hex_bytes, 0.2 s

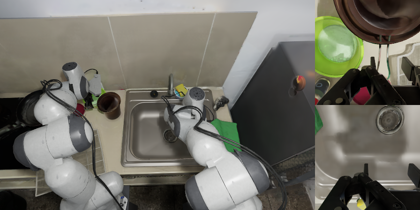R 152 1035 530, -4 98 20, -100 -4 -3, 68. L -415 1032 605, 0 100 -2, 18 -2 -98, 47. Camera 1208, -1 87 50, 100 1 0

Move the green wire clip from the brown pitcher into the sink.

7D27118107AC7FB80A39B8047FF87580080080078D
